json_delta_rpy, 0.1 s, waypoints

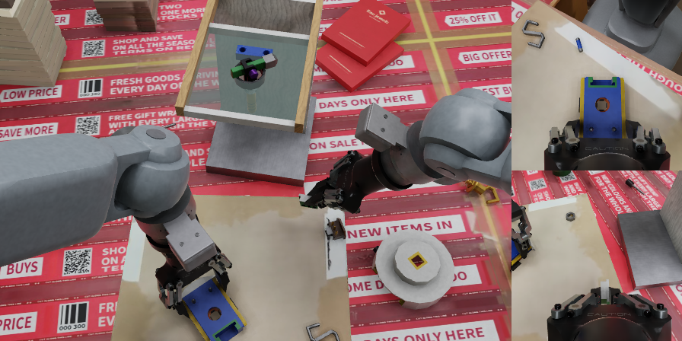R 523 -105 68, 22 50 -84, 92 -40 0, 12. L 396 71 12, -23 -14 -96, -49 87 -1, 64. Camera 126 24 840, 51 -6 -86, -11 -99 0

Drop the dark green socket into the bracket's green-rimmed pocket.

{"right": {"position": {"x": -46.7, "y": 36.8, "z": 3.0}, "rotation": {"roll": 1.2, "pitch": 0.8, "yaw": 16.0}, "grip": 0.00}, "left": {"position": {"x": -1.8, "y": 0.2, "z": -4.7}, "rotation": {"roll": 0.7, "pitch": -0.3, "yaw": 0.0}, "grip": 0.48}}
